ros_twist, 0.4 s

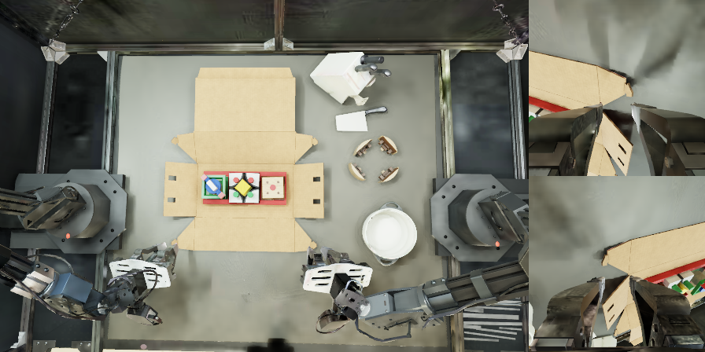R -84 -93 63, 36 34 -87, 0 93 36, 28. L -84 250 54, 37 -31 -87, -2 94 -35, 27. Camera 4 4 860, 10 3 -99, 2 -100 -3

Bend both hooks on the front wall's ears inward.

right_twist: {linear: {x: -0.001, y: -0.002, z: -0.003}, angular: {x: 0.00, y: -0.01, z: 0.00}}
right_gripper: {position: 0.028}
left_twist: {linear: {x: 0.000, y: 0.000, z: 0.000}, angular: {x: 0.00, y: 0.00, z: 0.00}}
left_gripper: {position: 0.028}
